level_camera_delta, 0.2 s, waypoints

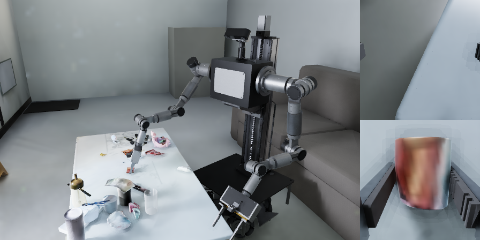R -295 845 1434, -32 95 -3, -8 0 100, 38. L 180 829 914, -58 69 -44, -64 -4 77, 92. Base. Camera 862, 0 34 94, 100 0 0

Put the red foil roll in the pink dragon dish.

R501469511500500500462 L500500500
